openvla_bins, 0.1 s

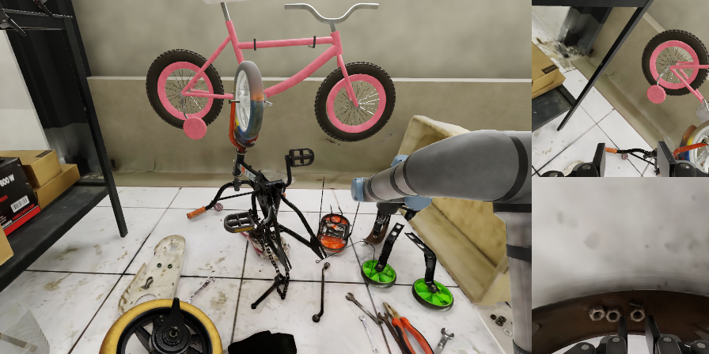R 434 210 1062, -8 83 55, -59 41 -69, 19. L -384 -260 445, -18 12 98, 69 -69 21, 48. Camera 705, 0 -89 -45

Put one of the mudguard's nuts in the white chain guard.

128 129 128 128 128 128 57 128 128 128 128 128 128 140
